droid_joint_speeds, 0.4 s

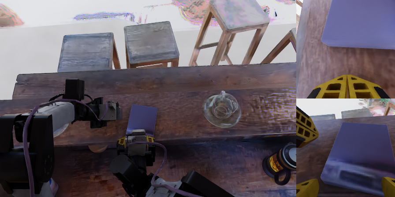R joints 59 119 47 36 45 27, 323 77 176, 90 14 -41, 15 -99 -1, 70. L joints 5 118 65 -16 44 87, 417 164 163, 33 -67 -67, -93 -13 -33, 0. Camera 54 11 956, 48 5 -87, 10 -100 0

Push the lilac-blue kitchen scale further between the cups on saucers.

[0.01, 0.00, 0.01, 0.02, 0.02, 0.00, 0.26, 0.00, 0.00, 0.00, 0.00, 0.00, 0.00, 1.00]
